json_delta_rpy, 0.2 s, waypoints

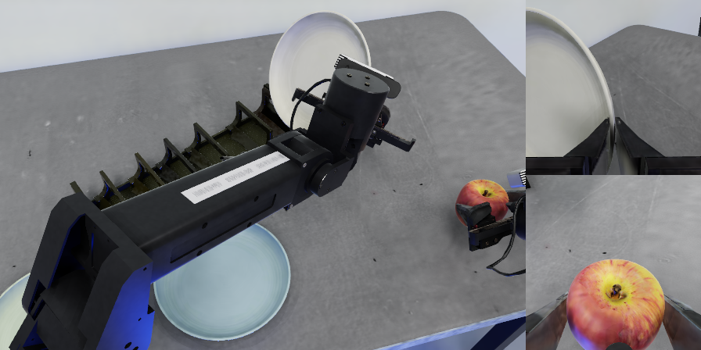R 277 -397 75, 81 9 -58, 11 -99 -1, 70. L 430 -246 175, 76 -55 -34, -63 -76 -19, 4. Camera -35 19 617, 63 -15 -76, -24 -97 0

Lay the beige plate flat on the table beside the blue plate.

{"right": {"position": {"x": 0.0, "y": -0.2, "z": -0.1}, "grip": 0.63}, "left": {"position": {"x": 1.8, "y": 1.8, "z": 2.9}, "rotation": {"roll": -0.5, "pitch": -0.2, "yaw": 1.3}, "grip": 0.00}}
